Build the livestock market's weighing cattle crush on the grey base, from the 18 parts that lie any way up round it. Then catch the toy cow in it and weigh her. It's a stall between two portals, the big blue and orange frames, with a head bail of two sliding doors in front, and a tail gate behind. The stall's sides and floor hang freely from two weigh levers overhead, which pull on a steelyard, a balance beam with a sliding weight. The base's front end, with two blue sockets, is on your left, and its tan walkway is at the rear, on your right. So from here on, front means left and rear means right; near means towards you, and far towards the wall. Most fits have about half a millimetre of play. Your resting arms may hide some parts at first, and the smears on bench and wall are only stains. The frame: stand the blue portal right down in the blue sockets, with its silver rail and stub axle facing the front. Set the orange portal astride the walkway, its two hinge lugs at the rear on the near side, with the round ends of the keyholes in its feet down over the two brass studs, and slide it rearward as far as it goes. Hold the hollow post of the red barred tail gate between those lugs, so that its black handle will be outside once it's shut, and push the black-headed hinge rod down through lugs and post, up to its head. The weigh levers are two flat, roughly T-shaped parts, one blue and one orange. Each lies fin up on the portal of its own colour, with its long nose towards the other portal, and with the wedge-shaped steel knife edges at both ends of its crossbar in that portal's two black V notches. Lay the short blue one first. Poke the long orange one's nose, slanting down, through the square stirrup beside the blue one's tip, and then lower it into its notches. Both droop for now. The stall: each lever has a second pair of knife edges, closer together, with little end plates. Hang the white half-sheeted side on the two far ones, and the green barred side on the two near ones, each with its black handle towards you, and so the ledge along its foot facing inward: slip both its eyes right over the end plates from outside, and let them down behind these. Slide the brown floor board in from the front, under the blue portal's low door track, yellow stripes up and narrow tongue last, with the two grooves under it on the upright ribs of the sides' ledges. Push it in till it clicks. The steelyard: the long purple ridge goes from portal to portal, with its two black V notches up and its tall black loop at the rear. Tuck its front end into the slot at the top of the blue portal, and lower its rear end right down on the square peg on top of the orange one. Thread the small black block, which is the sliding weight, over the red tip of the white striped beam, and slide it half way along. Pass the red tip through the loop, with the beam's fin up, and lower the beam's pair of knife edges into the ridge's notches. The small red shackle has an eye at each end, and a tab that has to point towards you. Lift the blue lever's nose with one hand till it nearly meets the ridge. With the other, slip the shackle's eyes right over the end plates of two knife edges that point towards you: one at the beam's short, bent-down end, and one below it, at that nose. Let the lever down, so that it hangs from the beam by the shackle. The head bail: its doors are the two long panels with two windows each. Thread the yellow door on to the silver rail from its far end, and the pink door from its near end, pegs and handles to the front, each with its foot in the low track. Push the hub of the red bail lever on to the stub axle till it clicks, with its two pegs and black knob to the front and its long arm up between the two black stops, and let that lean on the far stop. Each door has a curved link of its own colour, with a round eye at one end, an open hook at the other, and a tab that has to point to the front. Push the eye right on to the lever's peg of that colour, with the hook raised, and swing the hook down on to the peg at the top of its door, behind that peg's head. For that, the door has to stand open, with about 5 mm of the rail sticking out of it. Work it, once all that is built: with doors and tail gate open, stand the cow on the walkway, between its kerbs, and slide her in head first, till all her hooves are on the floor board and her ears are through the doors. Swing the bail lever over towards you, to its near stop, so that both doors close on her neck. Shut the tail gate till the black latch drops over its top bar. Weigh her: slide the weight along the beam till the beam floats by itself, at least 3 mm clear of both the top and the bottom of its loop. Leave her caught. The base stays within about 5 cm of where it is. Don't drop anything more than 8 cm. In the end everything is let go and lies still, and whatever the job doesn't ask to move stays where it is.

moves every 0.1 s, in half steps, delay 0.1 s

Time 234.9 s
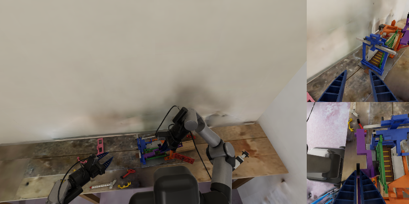C550 R506731351447582478482514597005e584710337 L428734345561532572576501435040e392695231

R473484607520500531496e512488497
R486516579513502519496
R496536546504502508496
R491544526
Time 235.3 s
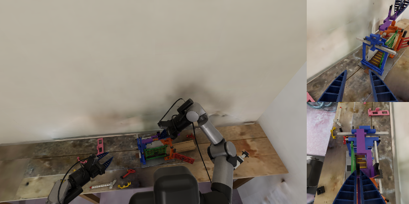C550 R503731370435575487481500598005e585708337 L428734345561532572576501435040e392695231

R483544517
R486526505e498500500
R492506500e504492500
R498496502
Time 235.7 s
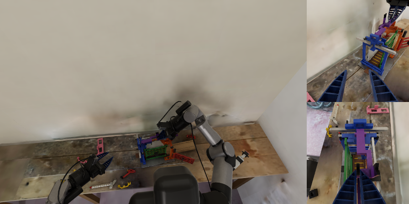C550 R502738373435574487481500598005e584711337 L428734345561532572576501435040e392695231

R496494500
R496496500
R496496500
R498496500
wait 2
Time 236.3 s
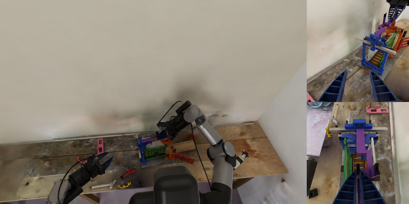C550 R501738373434574487481500598005e584710337 L428734345561532572576501435040e392695231

hold
R496498498
R492498498
R492500498
R490500496
R494500496
R494500496
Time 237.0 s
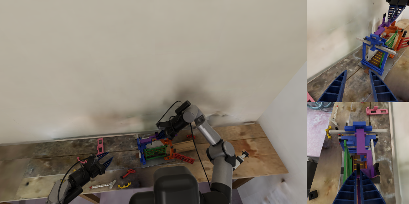C550 R500737373434574487481500598005e584710337 L428734345561532572576501435040e392695231

R492502498
R490502498500500502496e504490500
R492502496e506490498
R500502498
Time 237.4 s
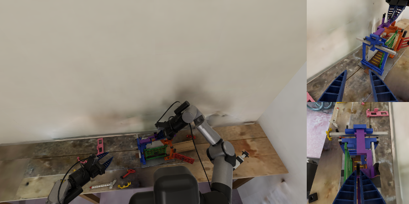C550 R498737372433573487481500598005e584709337 L428734345561532572576501435040e392695231

R496500498
R492500498
R490502498
R490502498
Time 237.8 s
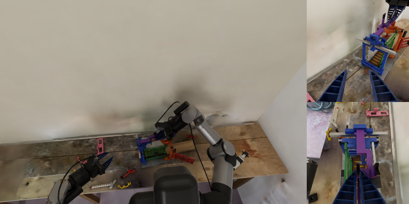C550 R498738372433573487481500598005e584709337 L428734345561532572576501435040e392695231

R494502500
R494502500
R492502498
R492502498
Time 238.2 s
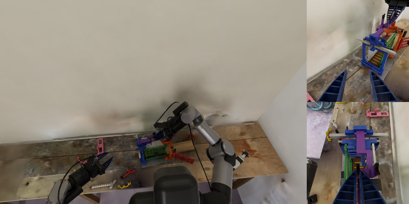C550 R496738372433573487481500598005e583709337 L428734345561532572576501435040e392695231

R492500500
R492500500
R496500500
hold
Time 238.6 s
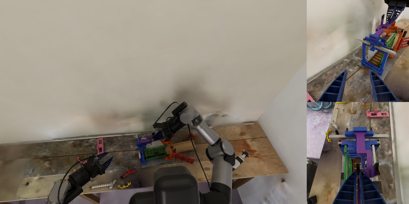C550 R495738371433574487481500598005e582709338 L428734345561532572576501435040e392695231

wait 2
R500504500498500502496
R500506500
R500508500500500504496
R500508500500500506496
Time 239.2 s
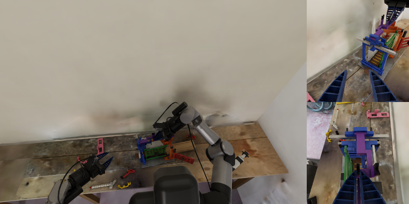C550 R495738371433573487481500598005e583710338 L428734345561532572576501435040e392695231

R502510500
R502510500498500504496
R500500500500500500496
R500500500500500500496
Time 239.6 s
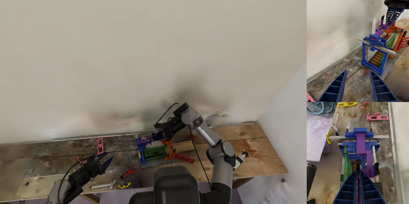C550 R495739371430570486481500598005e584711337 L428734345561532572576501435040e392695231

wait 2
R500504500
R500508500
R500510500
R500500500
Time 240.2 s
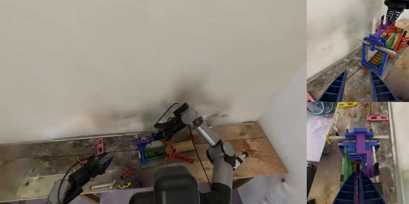C550 R495739371430570486481500598005e584711337 L428734345561532572576501435040e392695231

hold
hold
hold
hold
R500504500
R500508500
R500508500
R500506500
R500506500
R500506500
R500504500
R500504500
R500504500
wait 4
R500502500
hold
hold
hold
R498504500
hold
R500504502
hold
R502504500
hold
hold
R502502498
hold
hold
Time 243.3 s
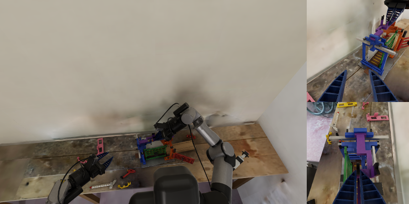C550 R495739371430570486481500598005e584711337 L428734345561532572576501435040e392695231

R500502498
R500502498
R498502498
R498502498
R498502498
R496502500
R496502500
R498502500
R498502502
R498502502
hold
R500502502
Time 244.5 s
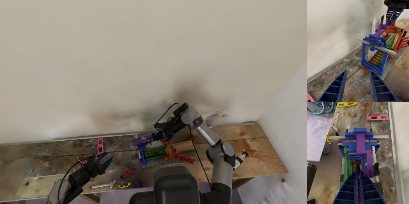C550 R495739371430570486481500598005e584711337 L428734345561532572576501435040e392695231

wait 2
R502502502
hold
R502502500
hold
R502502500
R502500498
hold
R500500498
R500502498
R500502496
R498502498
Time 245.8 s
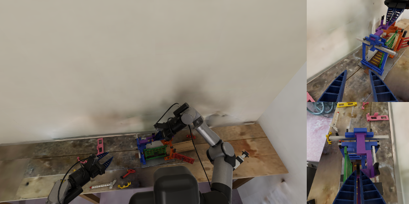C550 R495739371430570486481500598005e584711337 L428734345561532572576501435040e392695231

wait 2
R496502498
R496502500
R496502500
R496502500
R496502502
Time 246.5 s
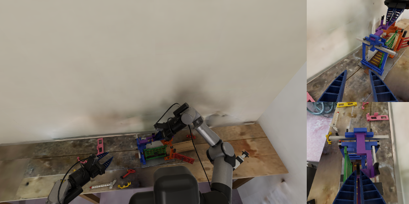C550 R495739371430570486481500598005e584711337 L428734345561532572576501435040e392695231

R498500502
hold
R498500502
R500500504
hold
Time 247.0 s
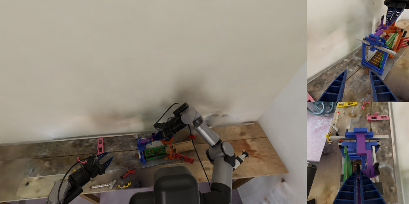C550 R495739371430570486481500598005e583711337 L428734345561532572576501435040e392695231

R500502502
hold
R502500502
R502500500
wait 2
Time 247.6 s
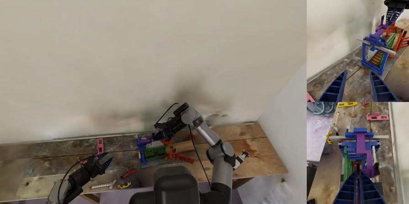C550 R495739371430570486481500598005e584711337 L428734345561532572576501435040e392695231

R500500498
hold
R500502498
R498502498
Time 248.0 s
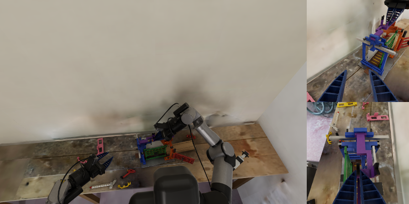C550 R495739371430570486481500598005e584711337 L428734345561532572576501435040e392695231

hold
R498502498
R496502498
R496502498
R496502498
R496502500
R496502500
R496502502
R496502502
R496502502
R498500502
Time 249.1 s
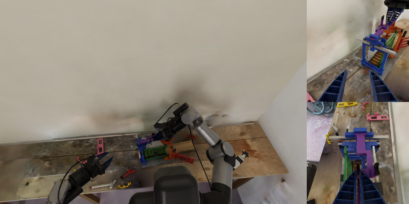C550 R495739371430570486481500598005e584711337 L428734345561532572576501435040e392695231

hold
R498500504
R500502504
R500502502
hold
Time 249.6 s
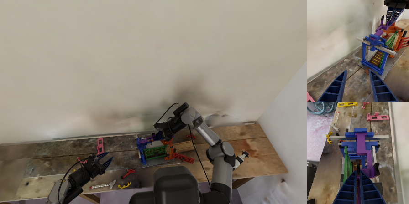C550 R495739371430570486480500598005e583711337 L428734345561532572576501435040e392695231

R502500502
R502500500
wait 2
R500500498
hold
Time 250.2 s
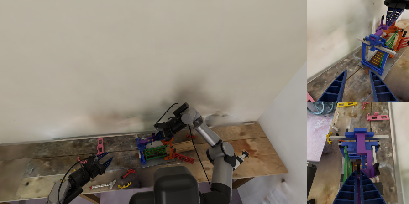C550 R495739371430570486481500598005e584711337 L428734345561532572576501435040e392695231

R498500498
hold
R498502498
R496502498
R496502498
R496502498
R494502500
R494502500
R496502500
R496502502
R496502502
R496500502
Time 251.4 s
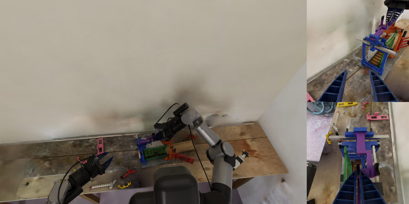C550 R495739371430570486481500598005e584712337 L428734345561532572576501435040e392695231

R496500502
R498500504
hold
R498500502
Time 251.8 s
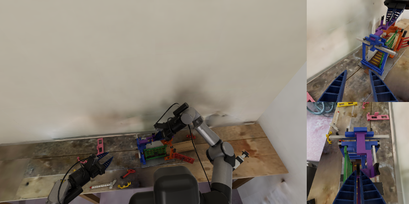C550 R495739371430570486480500598005e583711337 L428734345561532572576501435040e392695231

R500500502
hold
R500500500
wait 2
R500502500
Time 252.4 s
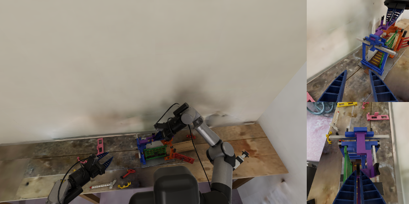C550 R495739371430570486481500598005e584712337 L428734345561532572576501435040e392695231

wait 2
R500502500
R500504500
R500504500
R500504500
R500504500
R500504498
R500504498
R500504498
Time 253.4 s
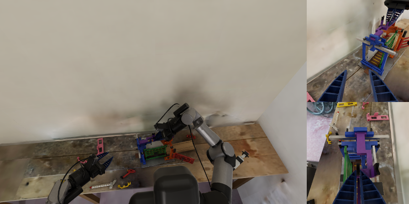C550 R495739371430570486481500598005e584712337 L428734345561532572576501435040e392695231

R500504498
R500506498
R500506498
R500506498
R500504498
R500504498
R500504498
R500500500
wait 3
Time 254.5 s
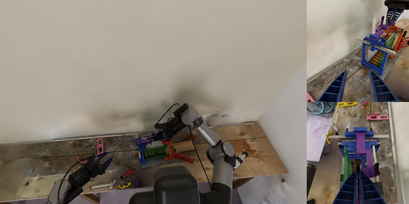C550 R495739371430570486481500598005e584712337 L428734345561532572576501435040e392695231

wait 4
R500500500500500500514
R500500500500500500508
hold
hold
hold
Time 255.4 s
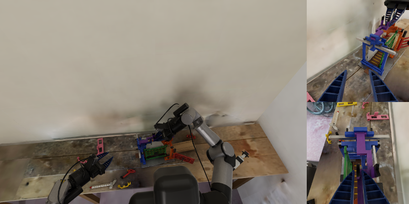C550 R495740371430570486481500598013e584712337 L428734345561532572576501435040e392695231

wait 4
R510490501
R518482503
R530470507
R536464508
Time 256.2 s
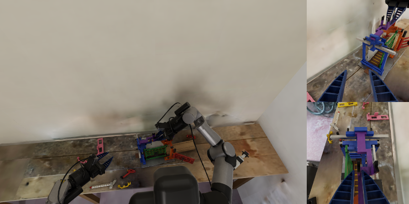C550 R497737371430570486481500598013e585711337 L428734345561532572576501435040e392695231

R522476507
R506492504
hold
hold
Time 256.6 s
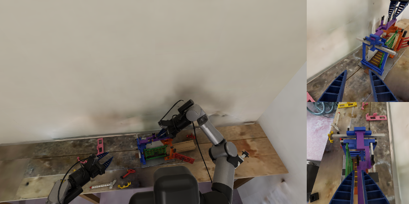C550 R501733372430570486481500598013e586708336 L428734345561532572576501435040e392695231

R505494488494504494540
R509486476489508487540
R518484453483516475530
R527488435476524463510
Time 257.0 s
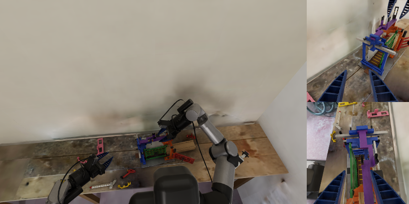C550 R503732369434574485487509599050e587705336 L428734345561532572576501435040e392695231

R538502420476528459500
R544516412476532457500e525452487
R551538408478532455500e529458485
R552554415482534453500
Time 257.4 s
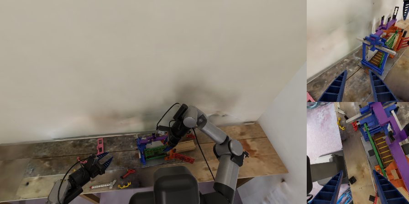C550 R510733352455587482517528594056e590698335 L428734345561532572576501435040e392695231

R552574417484536453500
R552586421486538453500
R548598430490540455500
R543606438492540458500e494502504
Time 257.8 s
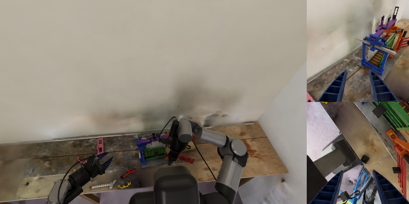C550 R521749335480596481554527580056e592696334 L428734345561532572576501435040e392695231

R539616448492540458500e482512509
R536620458494540458500
R522610469496532466500
R511598481497524472500
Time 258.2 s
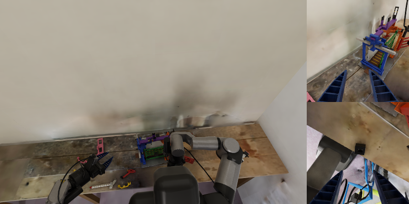C550 R528772327503598479582509557056e588700336 L428734345561532572576501435040e392695231

R498580498499514482500
R490566509498506492500
R492534508
R498510500
